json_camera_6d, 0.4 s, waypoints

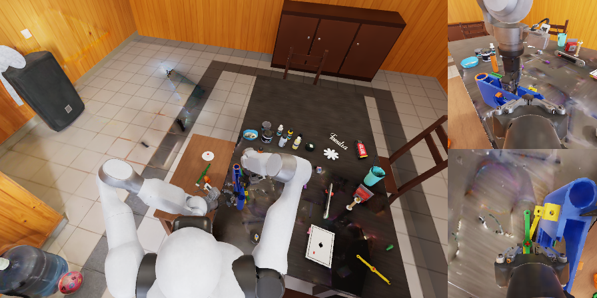R 121 225 1286, -6 59 81, -96 19 -21, 23. L 83 233 1150, 70 -7 71, 58 64 -51, 0. Camera 1162, 2 -63 -77
{"right": {"position": [0.121, 0.225, 1.286], "rotation": [0.280, 0.784, -0.553, -0.958, 0.194, -0.210], "gripper": 0.023}, "left": {"position": [0.083, 0.233, 1.150], "rotation": [0.418, -0.769, -0.484, 0.582, 0.635, -0.507], "gripper": 0.000}}

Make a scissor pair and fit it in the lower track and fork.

{"right": {"position": [0.124, 0.232, 1.281], "rotation": [0.271, 0.779, -0.566, -0.961, 0.188, -0.202], "gripper": 0.000}, "left": {"position": [0.081, 0.235, 1.153], "rotation": [0.424, -0.770, -0.477, 0.585, 0.634, -0.505], "gripper": 0.000}}
